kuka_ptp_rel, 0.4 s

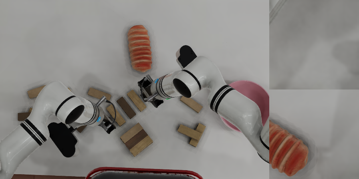R joints 57 116 -136 -46 62 50 95, 359 -5 14, 10 29 -95, -74 -62 -26, 0. L joints -26 -115 121 78 -35 -72 -173, 278 96 11, 6 -22 -97, 76 65 -9, 0. Camera 104 15 1061, 25 1 -97, 4 -100 0

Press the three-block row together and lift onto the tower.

R: PTP_REL {A1 2.13, A2 0.27, A3 -5.25, A4 -1.59, A5 1.32, A6 -1.83, A7 5.75}
L: PTP_REL {A1 -4.89, A2 -0.64, A3 0.63, A4 -4.27, A5 -1.71, A6 1.50, A7 -1.46}
